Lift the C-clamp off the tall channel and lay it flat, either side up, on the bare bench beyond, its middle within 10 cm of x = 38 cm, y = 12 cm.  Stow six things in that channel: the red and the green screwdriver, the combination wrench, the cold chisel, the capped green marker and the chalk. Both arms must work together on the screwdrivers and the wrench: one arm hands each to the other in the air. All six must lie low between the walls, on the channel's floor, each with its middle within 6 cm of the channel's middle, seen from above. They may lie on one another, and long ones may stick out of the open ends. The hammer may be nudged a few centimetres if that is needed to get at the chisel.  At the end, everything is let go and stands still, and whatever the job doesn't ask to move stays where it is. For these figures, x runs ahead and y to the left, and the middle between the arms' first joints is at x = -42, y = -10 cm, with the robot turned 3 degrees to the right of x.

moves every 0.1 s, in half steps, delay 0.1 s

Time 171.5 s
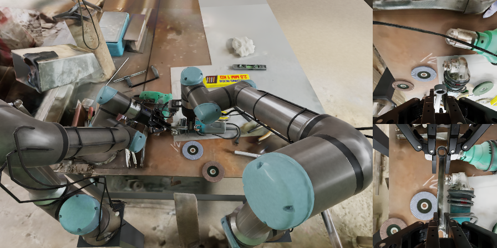C556 R502710385500600500501500600015 L478711385571571499502500600019

L501504498500500500489
L501502498500500500490
L499502498500500500490
hold
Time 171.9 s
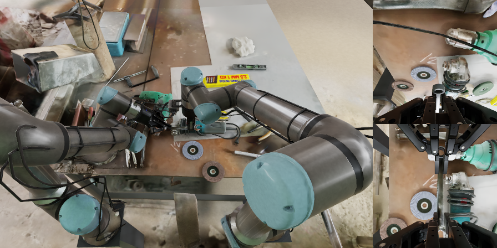C556 R502710385500600500501500600015 L478711386571571499501499600011

hold
R498498501500500500515
R498498501500500500515
R498498501500500500515
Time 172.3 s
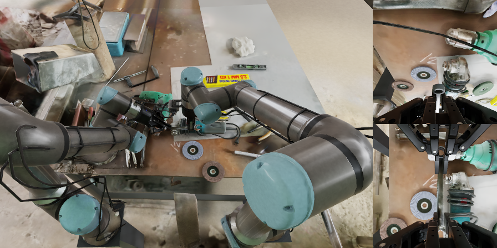C556 R502710385500600500501500600015 L478711386571571499501499600011

R498498501500500500515
R498486501500500500514
R499474498 L499500498
R500464500
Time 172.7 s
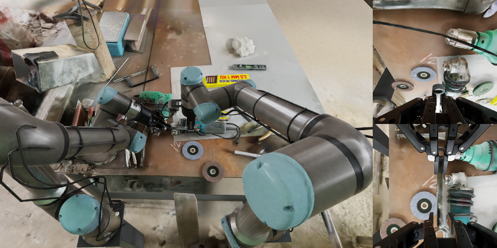C556 R502710385500600500501500600030 L478711385571571499501499600011

R500456500
R500452500
R500450500 L500498500
R500450500 L500496500
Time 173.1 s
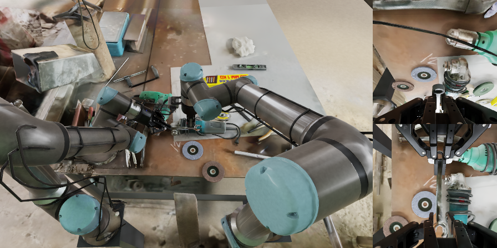C556 R502706385500600500501500600030 L478711385571571499502500600011

R500456500 L500496500
R500424500500500500505 L500468500
R500390500500500500505 L501442502
R500402500500500500505 L501444502
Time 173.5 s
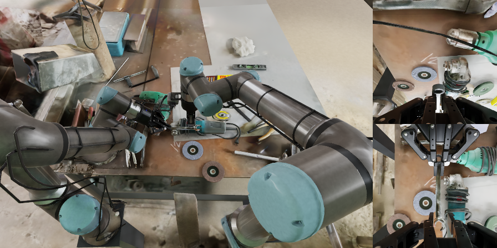C556 R502699385500600500501500600030 L478710385571571499502500600011

R501424498500500500505 L501454502
R501454498 L501472502
R501476498 L501484502
R500488500 L501492502
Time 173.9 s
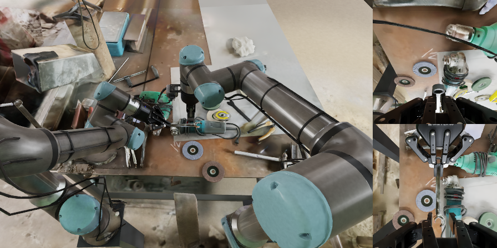C556 R502689385500600500501500600035 L478705385571571499502500600011

R500494500 L501496502
hold
hold
hold
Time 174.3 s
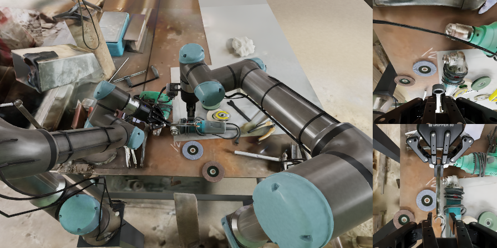C556 R502688385500600500501500600035 L478704385571571499502500600011

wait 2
L491504505499494502490
L465508516497482505490
L424514532495464510490
L375520549492440517490
L322526562489416520490
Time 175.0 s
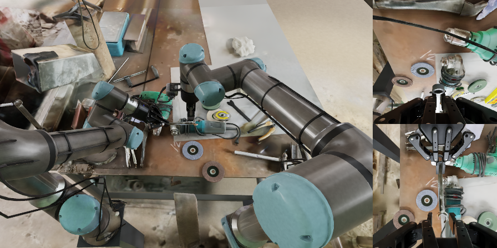C556 R502688385500600500501500600035 L475704387569572503495501600011

L274528568488394522490
L231528563488376522490
L280522545490400517490
L258518533492392515490
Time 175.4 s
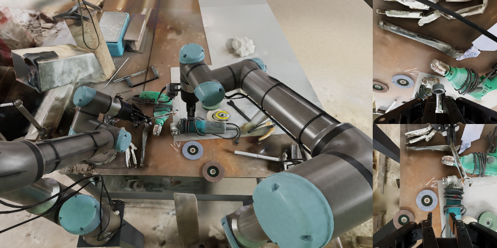C556 R502688385500600500501500600035 L455707394559578522462503593011

L240514515495384510490
L292510506496406507490
L268508490498396507490
L261504473501392504490
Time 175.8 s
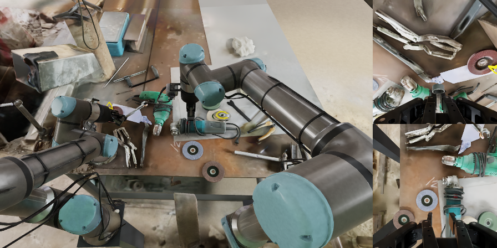C556 R502688385500600500501500600035 L422709399537582544422502562011

L250502458503386503490
L259498445505388503490
L290498442507402502490
L341496448506426500490
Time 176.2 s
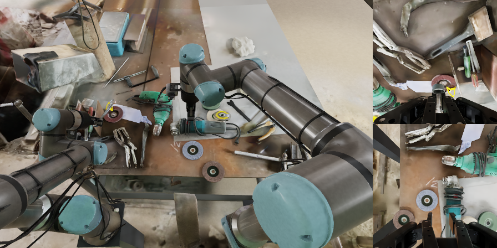C556 R502688385500600500501500600035 L397710396516582555404500528011

L396498464504450501490
L439500476504472499490
L469500486502484499490
L485502492500492500490
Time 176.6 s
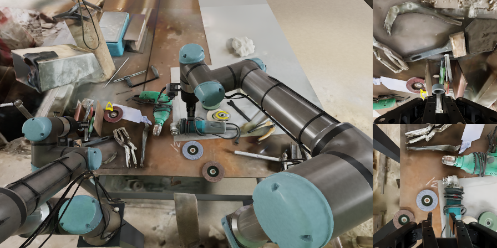C556 R502688385500600500501500600035 L379709390498581559400500498011

L492502494
L495502497
L497502497
hold
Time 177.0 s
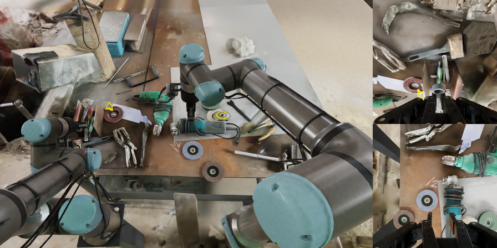C556 R502688385500600500501500600035 L377709390497581559400500495011

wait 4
R502500501
R504502507500506500500
R511504516500514500500
R519508530500524500500
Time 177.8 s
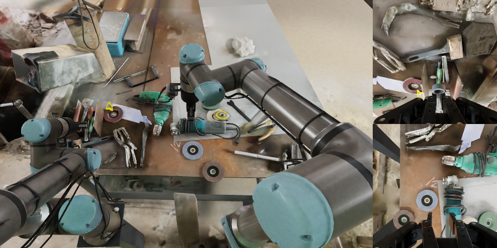C556 R502688385500600500502500600035 L377709390497581559400500495011

R527512542501536502500
R537516556501546502500
R546518566501558502500
R556522578500568500500
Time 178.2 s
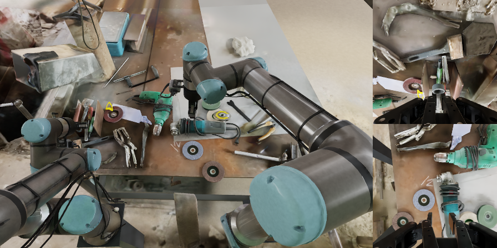C556 R504689389500600500512500599035 L377709390497581559400500495011

R566526585500578500500
R577528594500586500500
R589532599500592500500
R599536605500600500500
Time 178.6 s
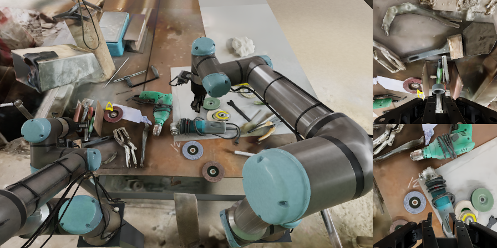C556 R512692399500600500544500590035 L377709390497581559400500495011

R610538608500606500500
R621542609500612500500
R631544608500616500500
R643546606500620500500
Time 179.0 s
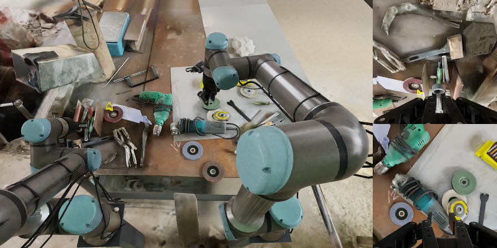C556 R525696412500600500578500563035 L377709390497581559400500495011

R651548604500624500500
R660550599500626500500
R667552593500626500500
R673554587500628500500
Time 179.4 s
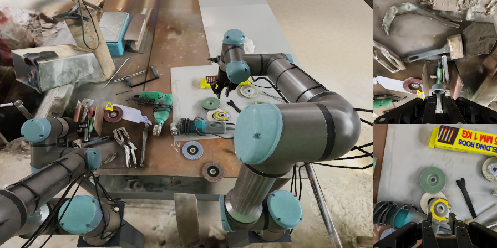C556 R540701423500600500597500523035 L377709390497581559400500495011

R679556579500628500500
R683558570500626500500
R684558561500624500500
R684558553500622500500
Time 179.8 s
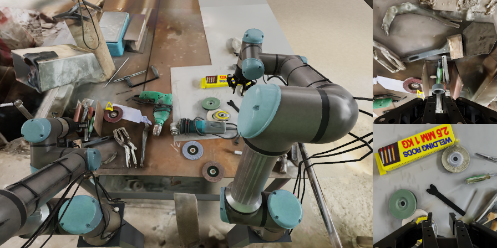C556 R560707434500600500596500471035 L377709390497581559400500495011

R681556543500620500500
R677554536500616500500
R672554527500610500500
R664552521500604500500
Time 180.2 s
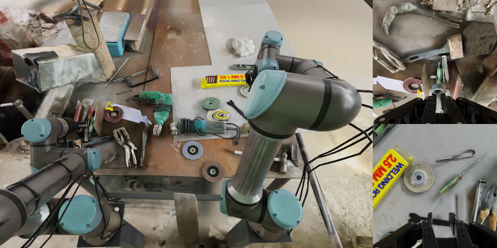C556 R582714440500600500570500428035 L377709390497581559400500495011

R656550513500598500500
R646546508500590500500
R632542503500582500500
R618538499500574500500
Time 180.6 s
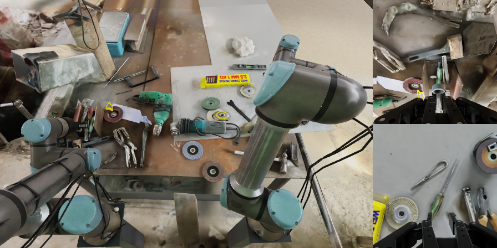C556 R601720442500600500533500406035 L377709390497581559400500495011

R603534497500564500500
R588528495500554500500
R570524496500542500500
R551516496500530500500
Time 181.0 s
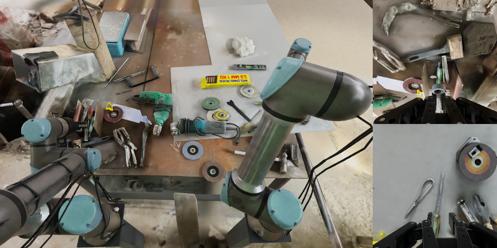C556 R615724442500600500504500400035 L377709390497581559400500495011

R532512497500520500500
R518506499500512500500
R510504499500506500500
R506502500
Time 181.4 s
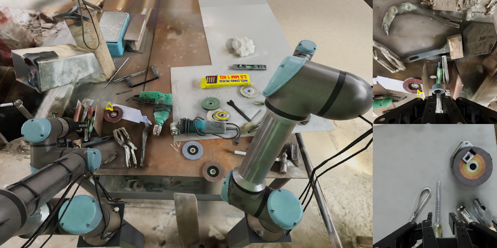C556 R621726442500600500492500400035 L377709390497581559400500495011

R504502499
hold
hold
hold
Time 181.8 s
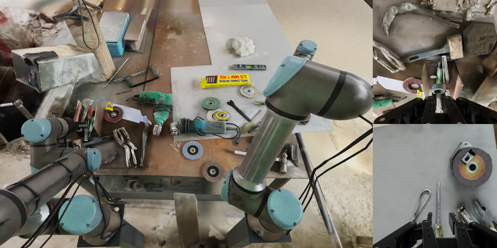C556 R621726442500600500491500400035 L377709390497581559400500495011

hold
hold
R498508501500500500484 L501512502
R498514501500500500484 L499524504
R498520501500500500484 L500534506
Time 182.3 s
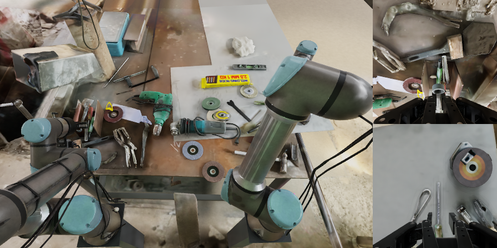C556 R621727442500600500491500400035 L377709390497581559400500495011

R498522501 L500544506
R500524500500500500493 L500548508
R500526500 L500550508
R500526500 L498550509
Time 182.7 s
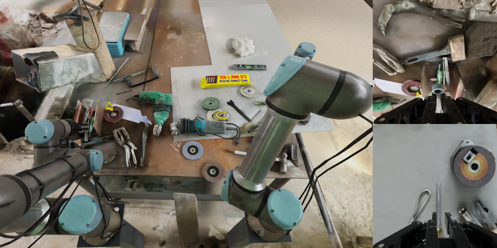C556 R621729442500600500491500400019 L377714391497581559400500495011

R500526500 L498550509
R498522501 L500542506
R498522501 L500542506
R498522501 L500542506
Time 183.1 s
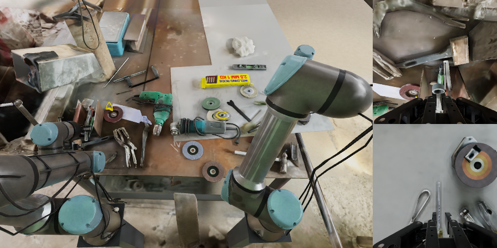C556 R621732442500600500491500400019 L377720392497581559400500495011

R498524501 L498544507
R500524500 L498546507
R500526500 L498548507
R500526500 L498550507
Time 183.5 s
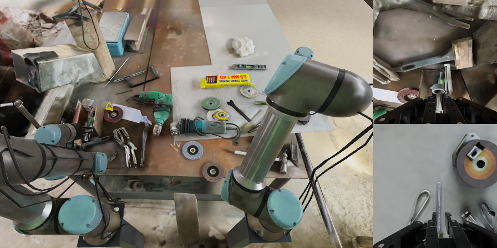C556 R621735442500600500491500400019 L377725393497581559400500495011

R498526501 L498550507
R498526501 L498546507
R498528501 L500542506
R498524501 L499532504
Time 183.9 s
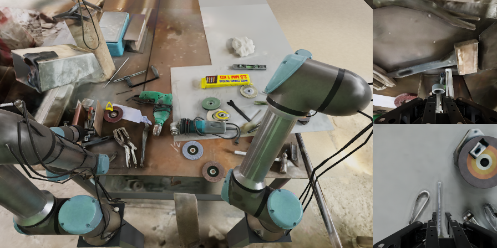C556 R621738442500600500491500400019 L377730394497581559400500495011

R500520500 L499524502
R500514500500500500480 L498516501500500500514
R500508500500500500480 L500512500500500500511
R498504501500500500480 L500506500500500500511
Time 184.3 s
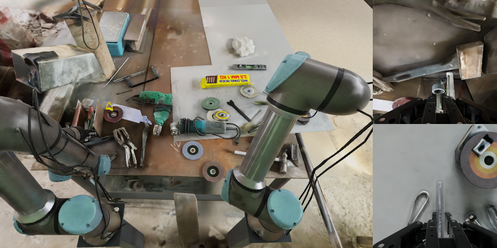C556 R621741442500600500491500400019 L377734395497581559400500495011

R498502501 L500504500500500500511
R498502501500500500490 L499502498500500500506
R500500500500500500494
R500494500500500500494 L499494496
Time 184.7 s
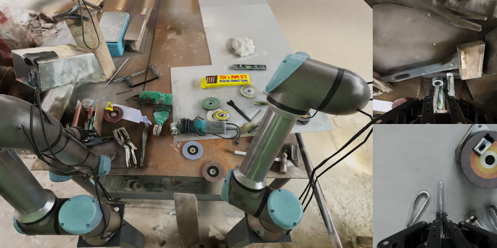C556 R621741442500600500491500400005 L377734395497581559400500495022

R500488500500500500494 L500488492
R500482500 L501476487
R500476500 L500466485
R501472502 L501460483
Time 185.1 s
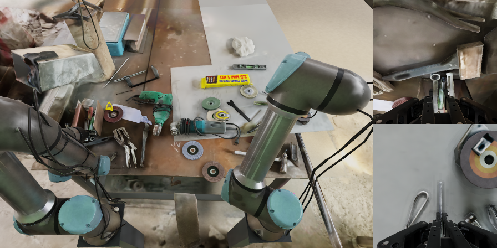C556 R621741441500600500491500400005 L377733394497581559400500495021

R501470502 L501456481
R501470502 L501454481
R501476502 L502464485
R501476504 L502464485
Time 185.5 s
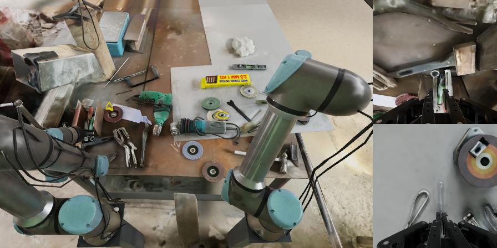C556 R621738441500600500490500400005 L377729392497581559400500495021

R501476504 L502464485
R501474504 L502462485
R501474502 L501460483
R501474502 L502462485
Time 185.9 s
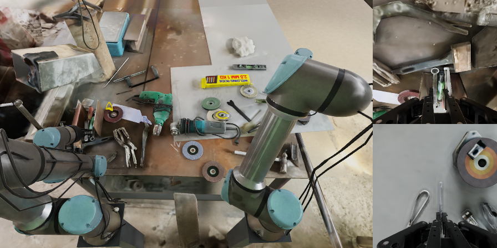C556 R621736442500600500490500400005 L377724390497581559400500495021

R501476502 L502464485
R501480502 L501472489
R501464502 L502450479500500500518
R501448502 L504426470500500500518
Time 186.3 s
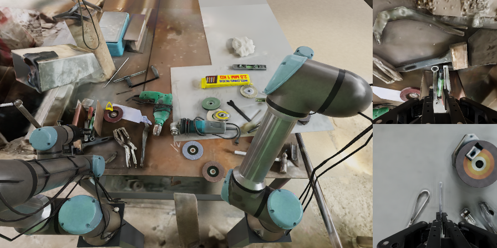C556 R621734442500600500490500400005 L377720388497581559400500495021

R501452502 L503432474500500500518
R501462502 L503448480502500499518
R501474502 L501468487502500499507
R501484502 L500482494
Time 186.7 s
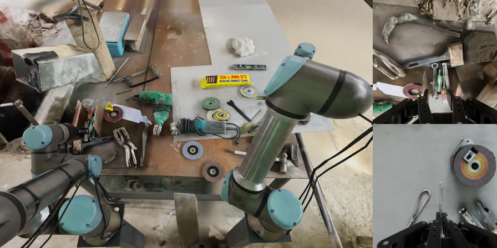C556 R621729442500600500490500400005 L378713385497581559400500495040

R501490502 L501490498
R501496502 L500494500
L500496500
hold
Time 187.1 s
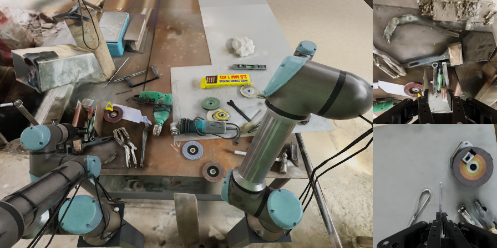C556 R621727442500600500491500400005 L378711384497580559400500495039

hold
hold
hold
R499504498
R499504498
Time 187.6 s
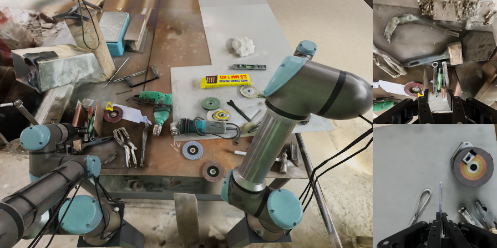C556 R621727442500600500491500400005 L378711384497580560400500495039

R499504498
hold
hold
hold
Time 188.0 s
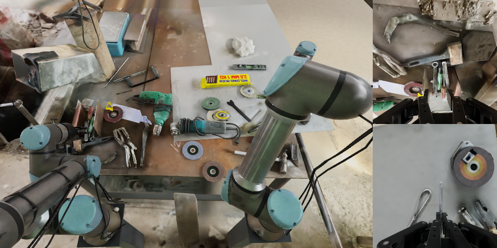C556 R621728442500600500491500400005 L378711385497580560400500495039

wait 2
R482496501
R426488503500494500494
R343476504500488500494
R248460494500482500494
R277464492500484500494
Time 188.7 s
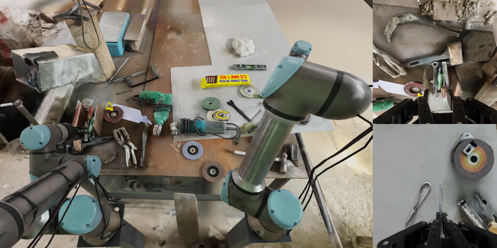C556 R613727442500600500493500400005 L378711385497580560400500495039

R216456468500480500494
R285468469500484500494
R221460437500480500494
R286468443500484500494
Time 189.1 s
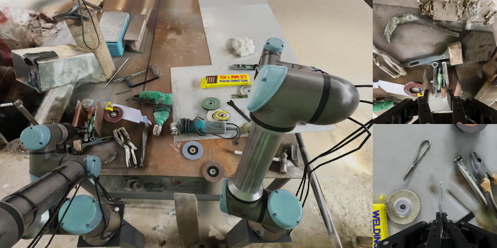C556 R586723441500600500499500400005 L378711385497580559400500495039

R227462404500480500494
R289470419500484500494
R241464375500480500494
R304472399502484499494
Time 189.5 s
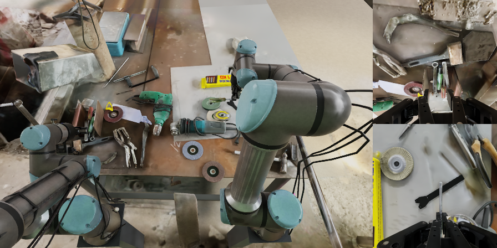C556 R553718431500600500508500400005 L378711385497580560400500495039

R269468357502480499494
R329476385502484499494
R308474349500480500494
R311474330500480500494
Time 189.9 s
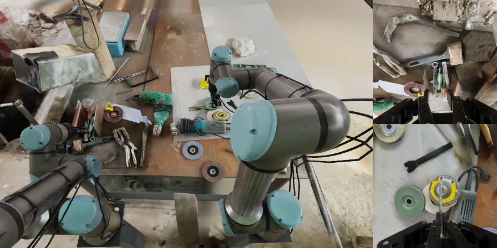C556 R530715419500600500514500401005 L378711385497580559400500495039

R351480360500484500494
R366482360500484500494
R401486389500488500494
R433490421500492500494
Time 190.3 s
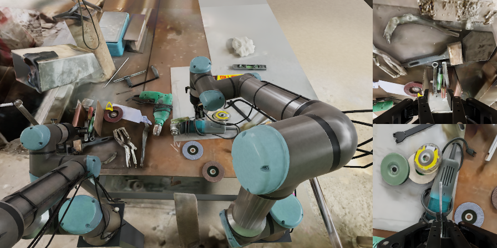C556 R508713400500600500522500403005 L378711384497580559400500495039

R458492450
R478494473
R490496486
R496498493
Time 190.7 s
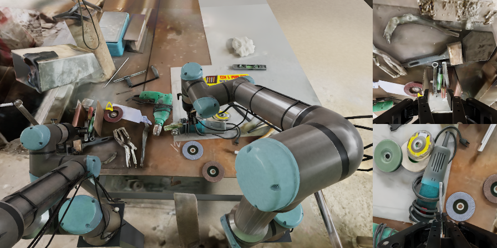C556 R502712392500600500525500403005 L378711384497580559400500495039

R497498497
hold
hold
hold
